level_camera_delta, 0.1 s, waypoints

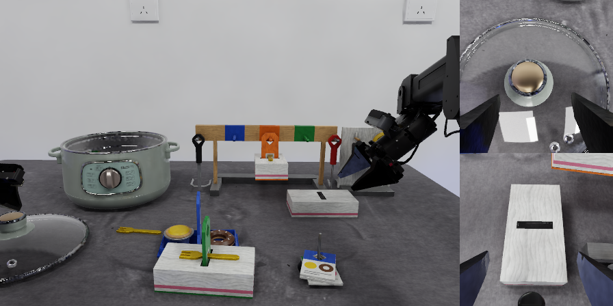R 257 238 690, -75 66 0, 1 1 100, 81. L -364 209 490, 6 78 63, 100 0 -9, 65. Camera 309, 0 25 97, 100 0 0

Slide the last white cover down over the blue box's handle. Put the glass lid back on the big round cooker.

R500500500500499500501 L492500502502499501501
